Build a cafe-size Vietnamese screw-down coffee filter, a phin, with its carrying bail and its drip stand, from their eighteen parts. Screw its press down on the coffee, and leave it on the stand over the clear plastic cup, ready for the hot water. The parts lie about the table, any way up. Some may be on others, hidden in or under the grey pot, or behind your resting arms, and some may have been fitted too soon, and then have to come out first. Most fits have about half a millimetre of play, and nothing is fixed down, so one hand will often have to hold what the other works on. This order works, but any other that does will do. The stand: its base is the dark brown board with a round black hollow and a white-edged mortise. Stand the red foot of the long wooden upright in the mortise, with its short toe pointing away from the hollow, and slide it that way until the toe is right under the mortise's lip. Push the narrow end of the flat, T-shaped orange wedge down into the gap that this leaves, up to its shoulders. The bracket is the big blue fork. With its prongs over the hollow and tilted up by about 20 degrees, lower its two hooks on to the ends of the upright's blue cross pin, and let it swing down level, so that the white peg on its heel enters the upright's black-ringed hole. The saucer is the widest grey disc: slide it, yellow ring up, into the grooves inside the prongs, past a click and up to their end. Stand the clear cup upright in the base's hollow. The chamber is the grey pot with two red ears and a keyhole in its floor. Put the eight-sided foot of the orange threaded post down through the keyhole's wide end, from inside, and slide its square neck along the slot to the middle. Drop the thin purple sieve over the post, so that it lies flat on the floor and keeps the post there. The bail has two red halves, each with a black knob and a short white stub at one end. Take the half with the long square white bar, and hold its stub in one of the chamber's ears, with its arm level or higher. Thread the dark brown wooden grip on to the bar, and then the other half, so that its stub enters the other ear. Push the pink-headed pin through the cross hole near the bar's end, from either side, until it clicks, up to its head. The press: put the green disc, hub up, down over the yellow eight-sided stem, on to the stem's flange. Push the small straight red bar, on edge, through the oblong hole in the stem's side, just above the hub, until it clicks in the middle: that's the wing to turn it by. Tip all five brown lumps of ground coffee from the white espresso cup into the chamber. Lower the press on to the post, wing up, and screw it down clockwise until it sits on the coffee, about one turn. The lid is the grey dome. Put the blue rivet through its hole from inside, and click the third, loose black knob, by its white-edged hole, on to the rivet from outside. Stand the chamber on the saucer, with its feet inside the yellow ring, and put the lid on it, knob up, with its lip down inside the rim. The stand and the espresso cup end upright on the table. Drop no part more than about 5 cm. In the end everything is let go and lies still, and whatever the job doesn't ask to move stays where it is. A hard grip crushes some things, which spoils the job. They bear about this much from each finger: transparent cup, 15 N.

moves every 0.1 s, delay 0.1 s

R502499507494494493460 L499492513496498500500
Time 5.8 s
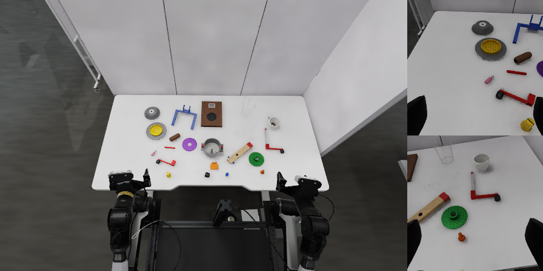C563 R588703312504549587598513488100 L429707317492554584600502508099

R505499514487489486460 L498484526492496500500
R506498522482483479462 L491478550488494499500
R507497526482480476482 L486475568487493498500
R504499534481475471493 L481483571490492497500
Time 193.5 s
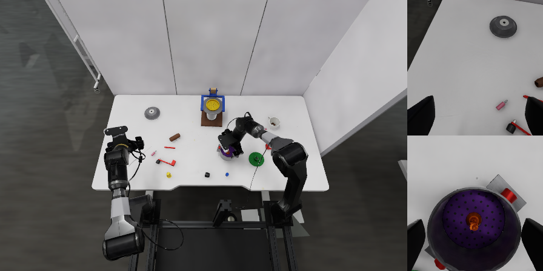C563 R532747358477597489459501591092 L420702349484574565597501522084

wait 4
R500487500
R500474500500501500500
R501468515506515506500
R503468528510529510500
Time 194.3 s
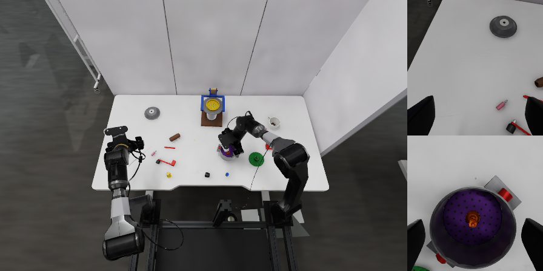C563 R532741359476597492460498592092 L420702349484574565597501522084

R507473540514540515500
R511478546515546519500
R516480547515548522500
R521480548515549523500
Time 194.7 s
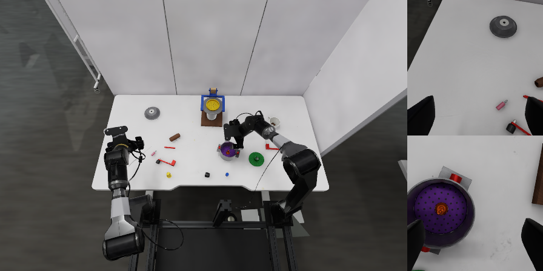C563 R535734371464591522505478597092 L420702349484574565597501522084

R529482547514549524500
R535485546513549524500
R544492543512549524500
R551497541511549524500
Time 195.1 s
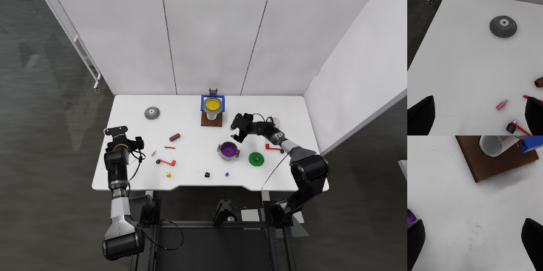C563 R545730385465576555558471576092 L420702349484574565597501522084

R561506535511549523500
R568512531511550523500
R573521522510549521500
R576528515509548519500
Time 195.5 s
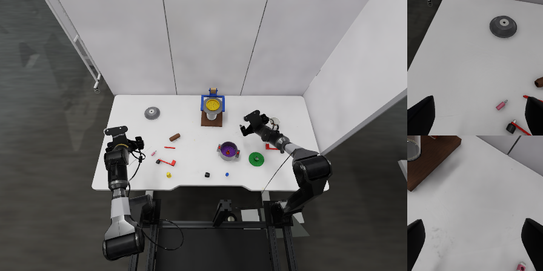C563 R564733394485562577593482532092 L420702349484574565597501522084

R576530506510544516500
R575528500510542514500
R566523496510535511500
R558518495510529508500
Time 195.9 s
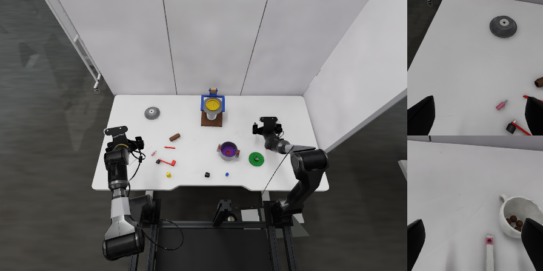C563 R587742394514554583599495487092 L420702349484574565597501522084

R541515501507520505500
R527512507505512503500
R515509507502507502500
R509504506502504501500
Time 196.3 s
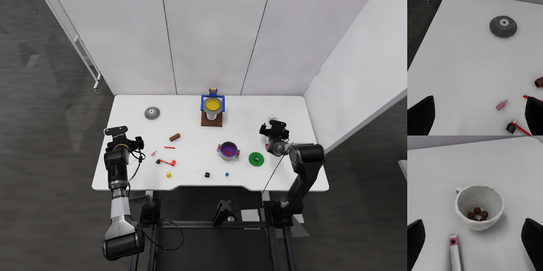C563 R597746394525550583596500471092 L420702349484574565597501522084

R506500506502502501500
R505499505
R504500505
R504500505
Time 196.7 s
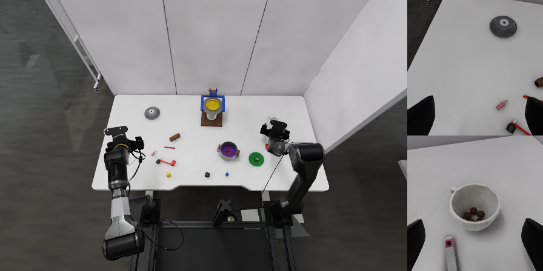C563 R597746394526550583595501470092 L420702349484574565597501522084

R503500504
R502500503
hold
hold
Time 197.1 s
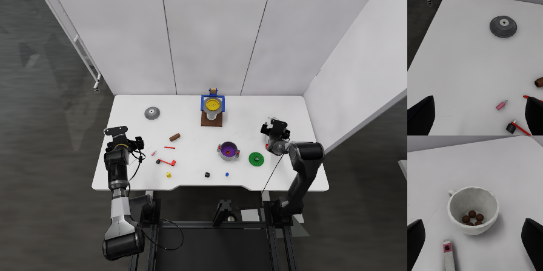C563 R598747395527549583595501469092 L420702349484574565597501522084

hold
hold
R502504507500502500487
R504508515500503500487
R507511521500503500493
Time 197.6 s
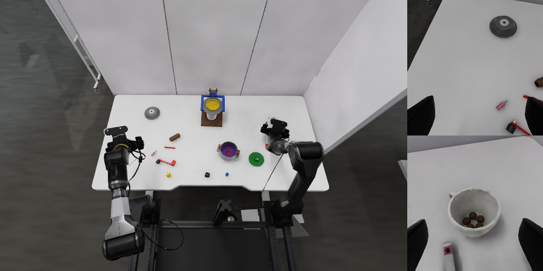C563 R598748398527549583595501469080 L420702349484574565597501522084

R509513522
R509513519
R508512517
R504509510
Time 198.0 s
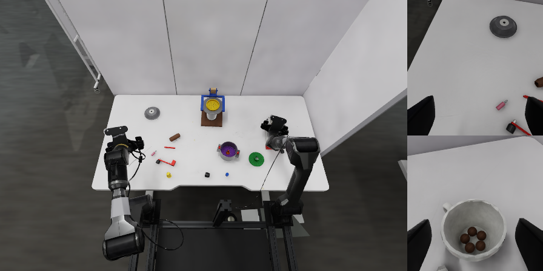C563 R602751405530548583594501466080 L420702349484574565597501522084

R501505505
R498504500
R498503499
R498503499
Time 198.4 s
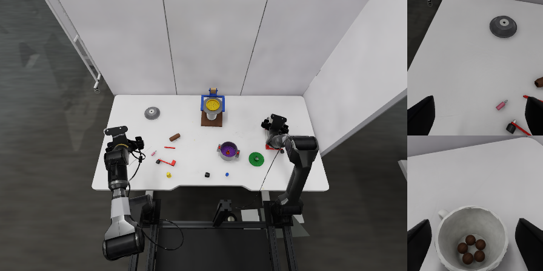C563 R602752406530548583594501466080 L420702349484574565597501522084

R498503499
R498502499
R499502499
hold
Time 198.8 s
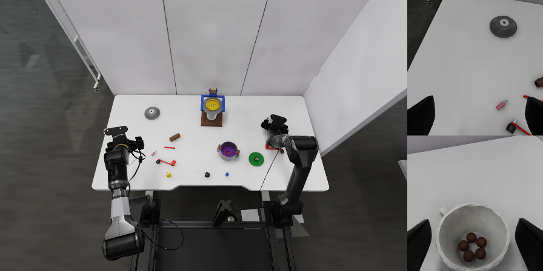C563 R602753406529549582594501466080 L420702349484574565597501522084

R499500500500500499460
R500500500500500499460
R500500500500500500460
R501500500500500500460
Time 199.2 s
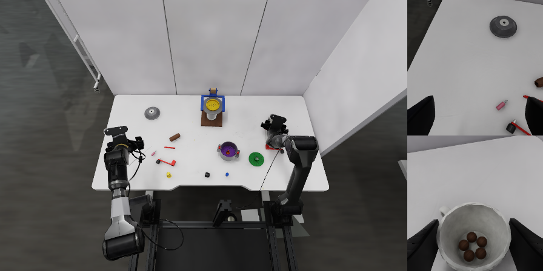C563 R602753406529549582594501466063 L420702349484574565597501522084

R500500500500500500460
R500500500500500500460
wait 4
R499487500
R498474500
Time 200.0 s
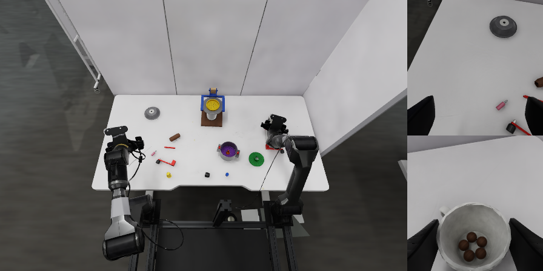C563 R602753406529549582594500467063 L420702349484574565597501522084

R477467501501497508490
R458461503503494516490
R435464502503491524490
R423468499501490528490
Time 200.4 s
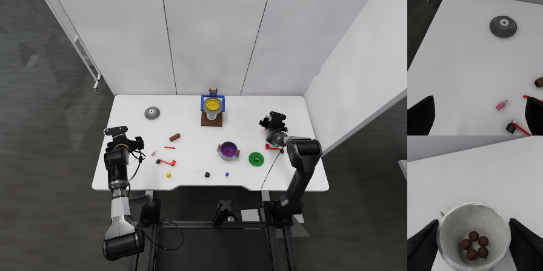C563 R592745406518553583595512471063 L420702349484574565597501522084

R419472492498489529490
R418474486496490529490
R421476479493491528490
R422477473490492527490
